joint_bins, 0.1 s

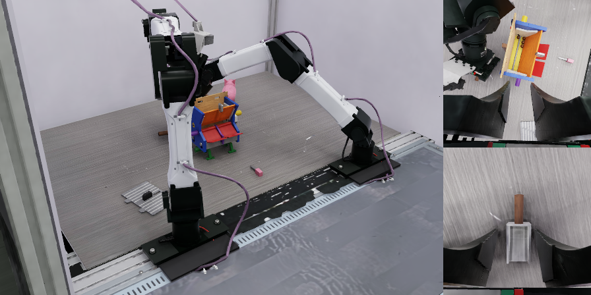R joints 32 143 117 -30 -28 -34, 461 62 19, 16 67 -72, 97 -25 -1, 60. L joints -24 98 96 -59 38 47, 323 71 224, 10 -72 -69, -99 -15 2, 35. Camera -726 720 745, 71 -50 -50, -58 -82 0

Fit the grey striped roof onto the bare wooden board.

127 125 127 124 127 126 174 128 128 128 128 128 128 101
